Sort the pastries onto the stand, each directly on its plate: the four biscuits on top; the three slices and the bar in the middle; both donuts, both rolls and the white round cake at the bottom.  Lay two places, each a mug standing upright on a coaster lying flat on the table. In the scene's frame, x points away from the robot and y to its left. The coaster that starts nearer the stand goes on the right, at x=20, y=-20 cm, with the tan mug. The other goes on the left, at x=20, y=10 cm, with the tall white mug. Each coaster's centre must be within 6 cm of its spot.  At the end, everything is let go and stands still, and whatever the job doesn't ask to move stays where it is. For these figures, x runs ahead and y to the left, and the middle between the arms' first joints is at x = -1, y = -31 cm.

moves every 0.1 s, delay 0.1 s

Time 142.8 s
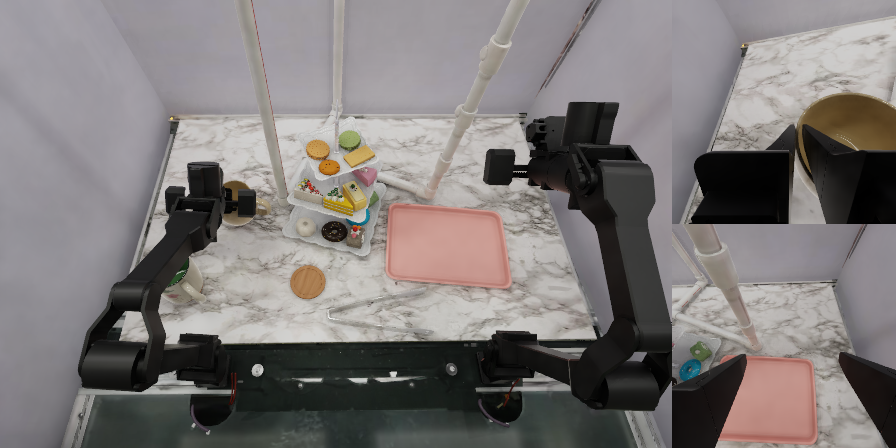C561 R594641360502572570600499497084 L437682365482564575598521506006

L547501456501517501495
L552502462501520500495
L556502466501522499495
L556502468500524499495
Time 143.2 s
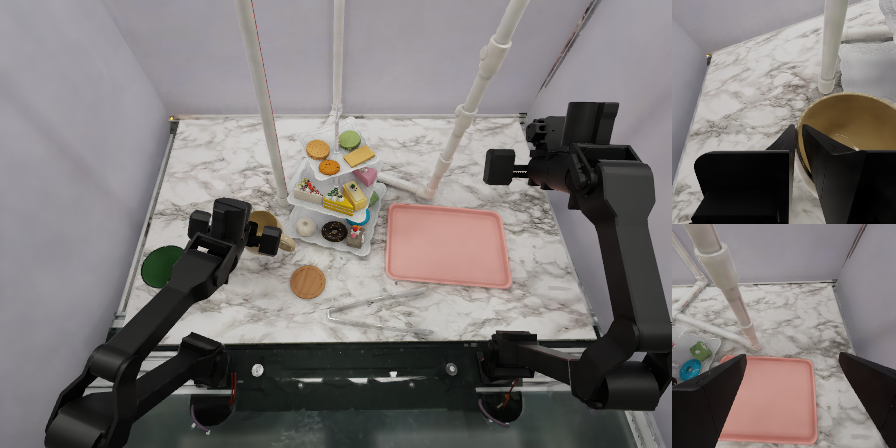C561 R594641360502572570600499497084 L458683349502564577596522480005

L556502468500524500495
L549502472500521500495
L542501476500518500495
L527500484500512499495
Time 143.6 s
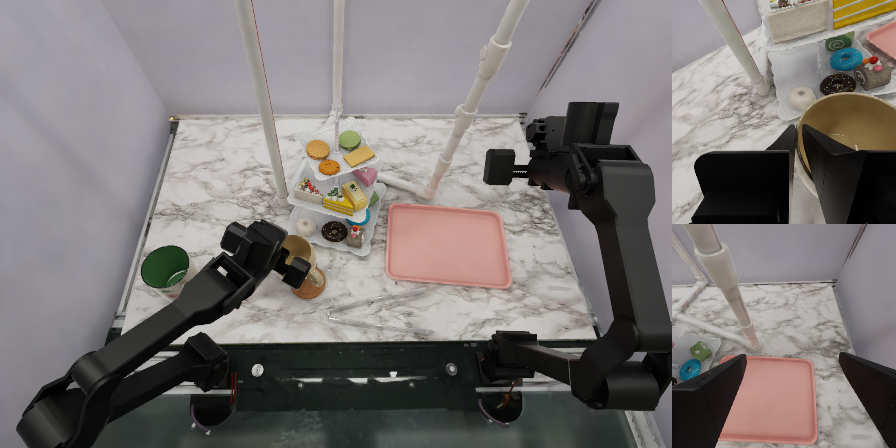C561 R594641360502572570600499497084 L477684337524564573585522452005

L518500489501508499495
L508500496501503500495
L503498499
L500497501
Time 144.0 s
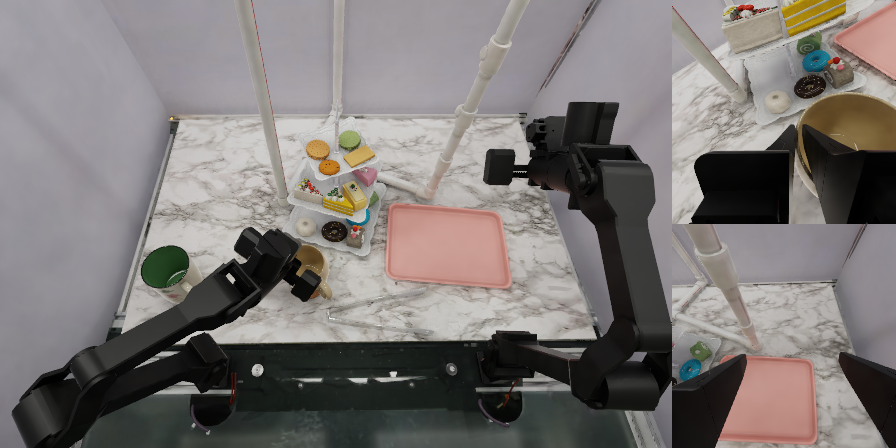C561 R594641360502572570600499497084 L482684334530564571582522446005

L501498501
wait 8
L500506500498501499495
L500512500497501498495
L500518500497500499495
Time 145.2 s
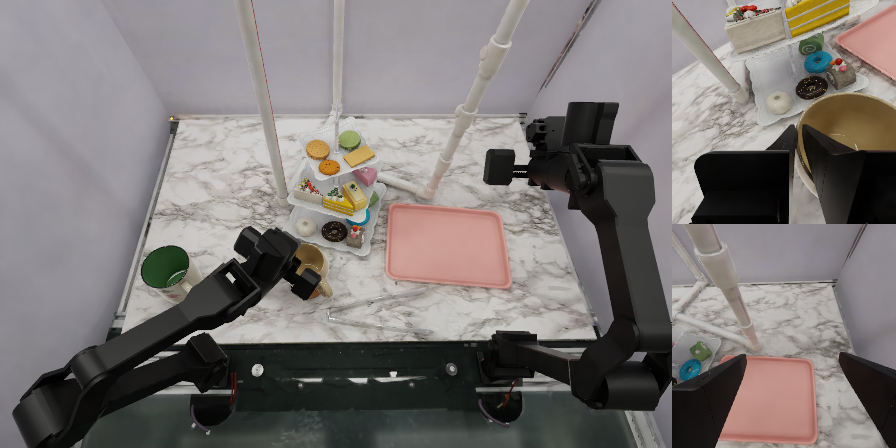C561 R594641360502572570600499497084 L482686335531564570582519446005

L501519499
L500514500
L500511500499500499495
L500506500499500499529
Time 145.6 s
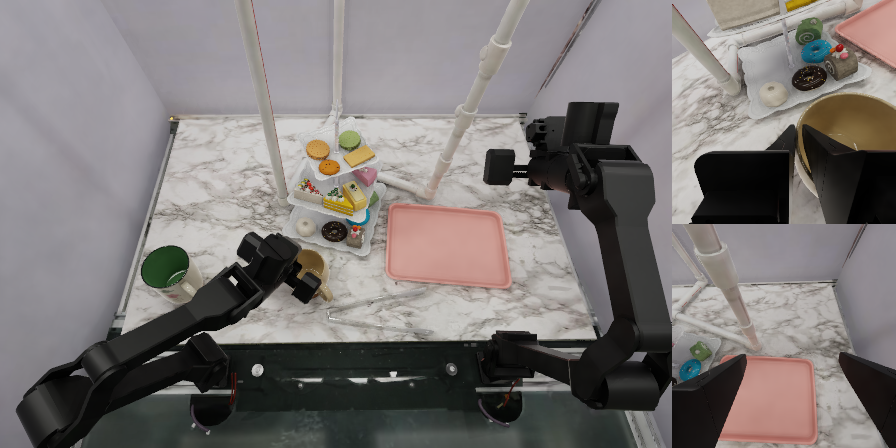C561 R594641360502572570600499497084 L482691334531565570582519446005

L500503500500500500529
L500501499500501500524
L500502499
hold
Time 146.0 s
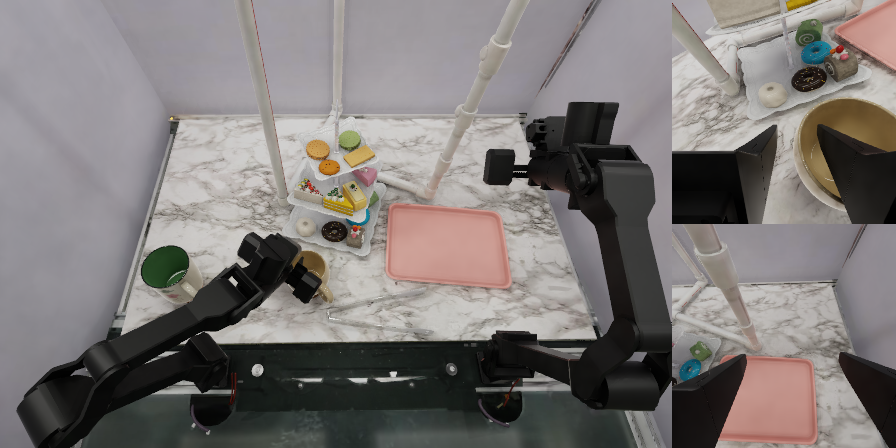C561 R594641360502572570600499497084 L482691335532564570583517446035

hold
hold
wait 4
L500491497
L500481494
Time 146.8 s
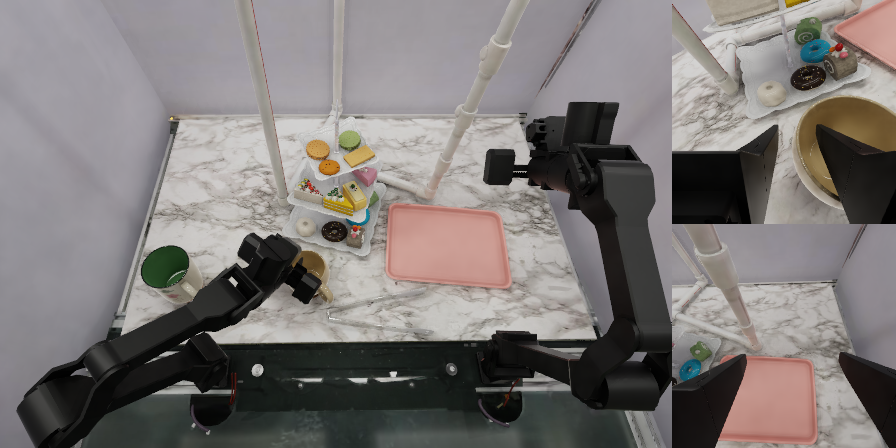C561 R594641360502572570600499497084 L482691334532565569582518446034

L499469491
L498463490
L492459494498498500505
L485459498497497500505
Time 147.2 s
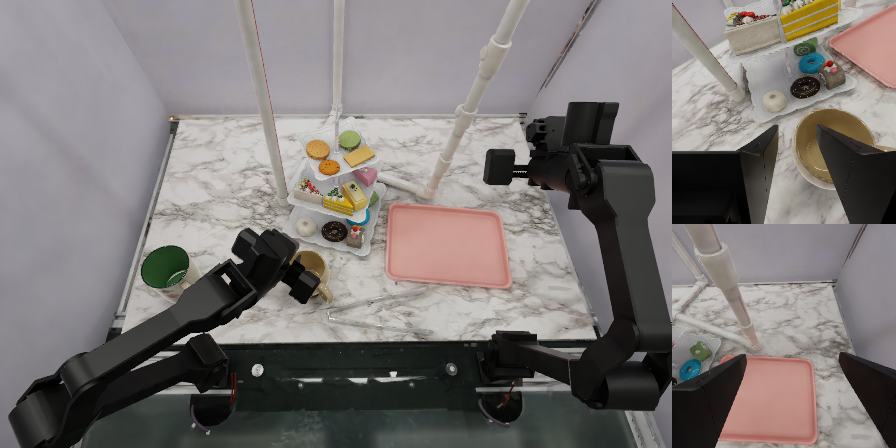C561 R594641360502572570600499497084 L481677331531565569582518446035

L478465500494495499518
L475470499492494499515
L472473499490492498522
L472473499490492497513
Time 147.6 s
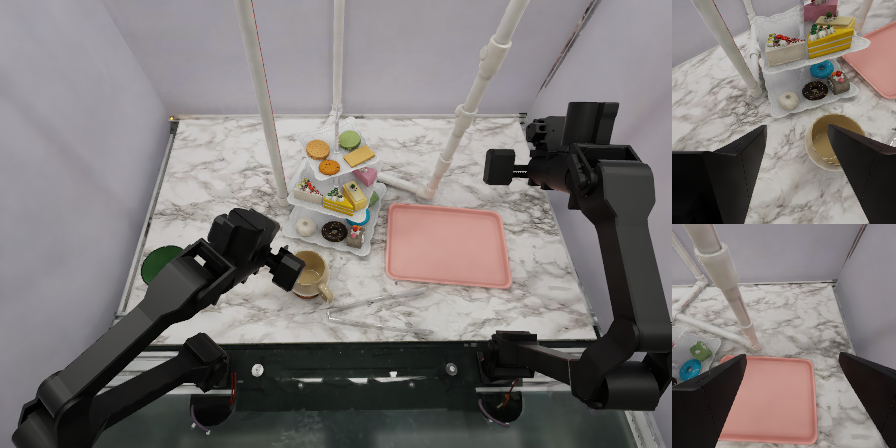C561 R594641360502572570600499497084 L471664331526572564587511452060

L474474499490491497520
L476475499491491497510
L483481499494492497512
L487488500496494497500
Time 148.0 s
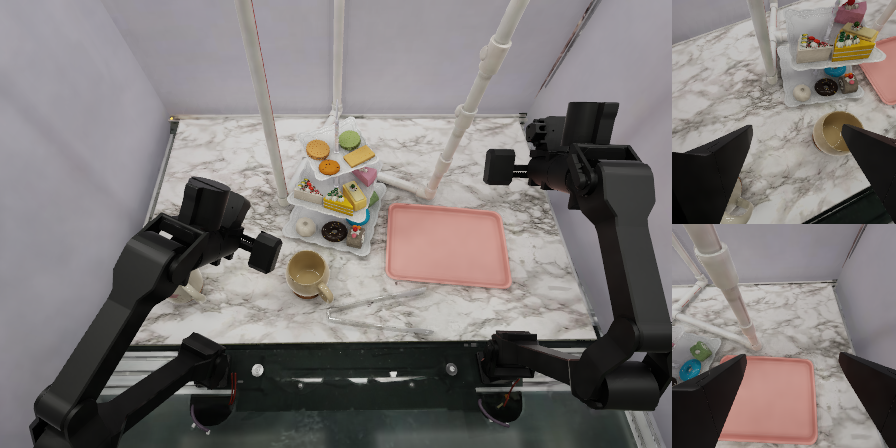C561 R594641360502572570600499497084 L462654331522578559593502463082

L495495500498498499500
L498497500
hold
hold
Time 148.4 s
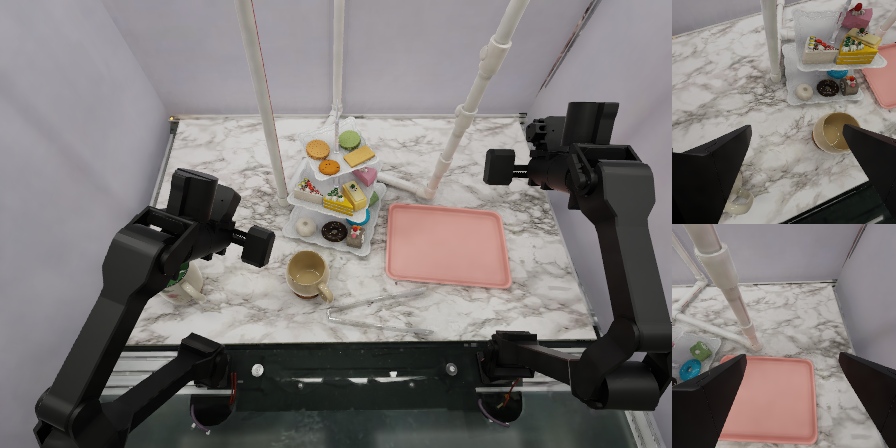C561 R594641360502572570600499497084 L461653331522579557594500465084

hold
hold
hold
hold
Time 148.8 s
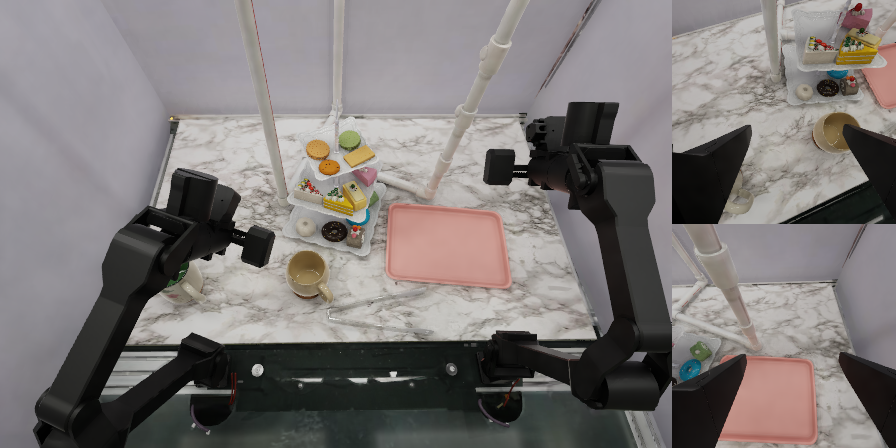C561 R594641360502572570600499497084 L461653331522579558594500465084

hold
hold
hold
hold
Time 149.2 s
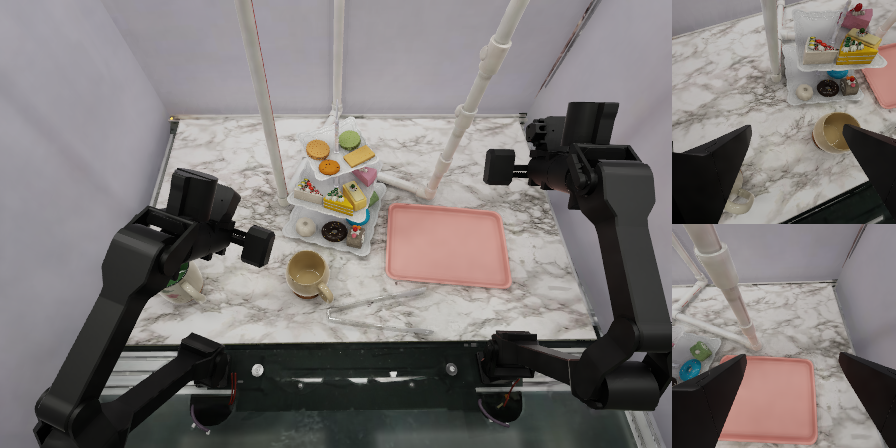C561 R594641360502572570600499497084 L461653331522579558594500465084

hold
hold
hold
hold
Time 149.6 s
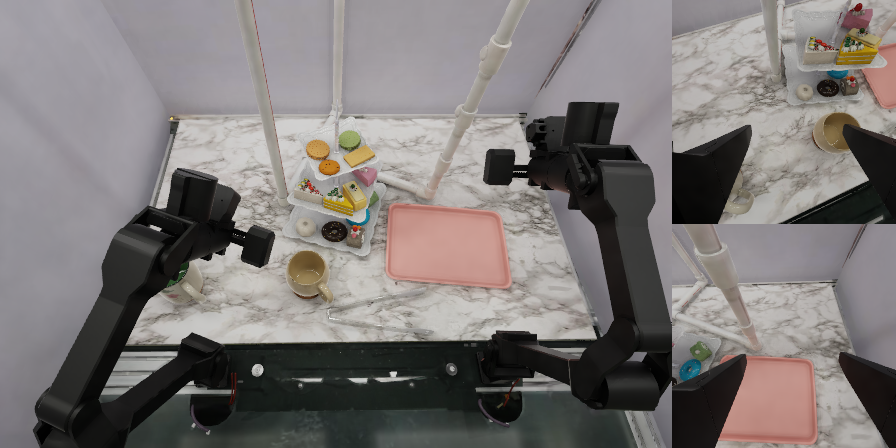C561 R594641360502572570600499497084 L461653331522579558594500465084

done
